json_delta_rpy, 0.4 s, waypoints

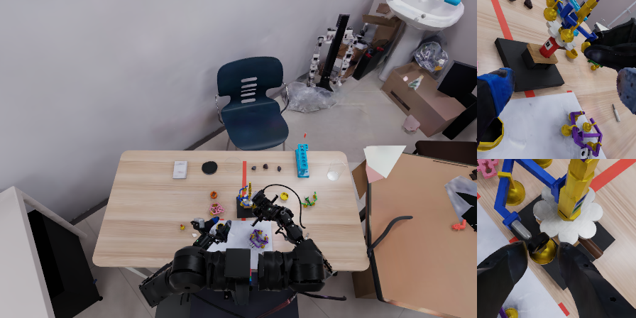R 325 -32 116, 50 53 -69, 76 -64 6, 19. L 255 94 134, 80 -59 -12, -40 -66 64, 79. Camera -139 9 1249, 53 2 -85, 1 -100 -2

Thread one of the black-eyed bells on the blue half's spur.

{"right": {"position": {"x": -2.0, "y": 5.7, "z": -2.1}, "rotation": {"roll": -1.7, "pitch": 0.2, "yaw": 0.5}, "grip": 0.00}}
